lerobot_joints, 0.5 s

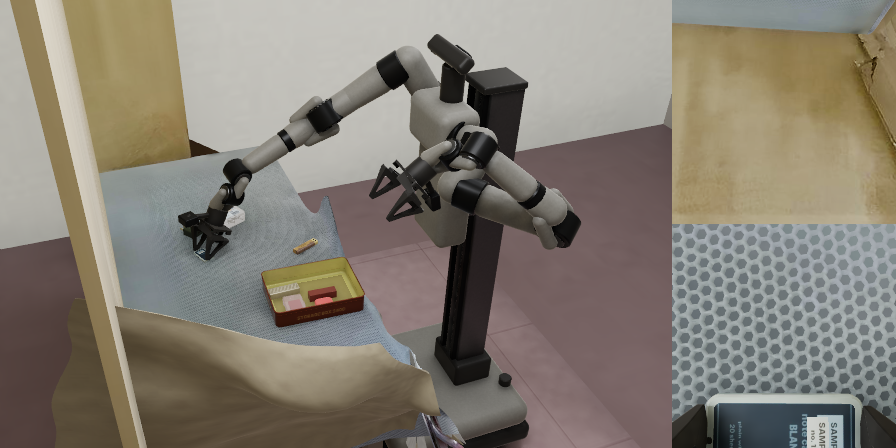R joints -54 7 -45 -27 41 34 -18, 634 -167 18, 47 21 -86, 39 -92 -1, 57. L joints 52 71 126 -141 5 -66 -67, 279 261 358, 79 0 -62, -3 100 -4, 89. Camera 829 1504 1233, -28 -78 -56, -94 33 0
{"right_j1.pos": -54.1, "right_j2.pos": 6.6, "right_j3.pos": -45.2, "right_j4.pos": -26.7, "right_j5.pos": 41.2, "right_j6.pos": 33.7, "right_j7.pos": -17.8, "right_grip.pos": 64, "left_j1.pos": 52.3, "left_j2.pos": 70.7, "left_j3.pos": 126.3, "left_j4.pos": -141.1, "left_j5.pos": 5.1, "left_j6.pos": -66.5, "left_j7.pos": -67.3, "left_grip.pos": 99}

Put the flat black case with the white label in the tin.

{"right_j1.pos": -60.6, "right_j2.pos": 15.6, "right_j3.pos": -59.3, "right_j4.pos": -39.3, "right_j5.pos": 61.2, "right_j6.pos": 37.9, "right_j7.pos": -11.1, "right_grip.pos": 18, "left_j1.pos": 52.3, "left_j2.pos": 70.7, "left_j3.pos": 126.3, "left_j4.pos": -141.1, "left_j5.pos": 5.1, "left_j6.pos": -66.5, "left_j7.pos": -67.3, "left_grip.pos": 99}
